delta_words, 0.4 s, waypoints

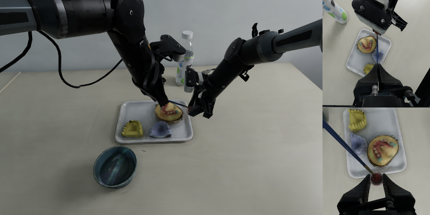R 98 401 391, -44 90 5, 10 0 100, 30. L -18 279 323, 23 95 22, 44 10 -89, 3. Camera 464, -1 71 71, 100 2 0

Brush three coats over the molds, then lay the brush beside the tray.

R right 0 tipaway 0 close 11 L right 7 down 13 away 3 cw 1 close 3
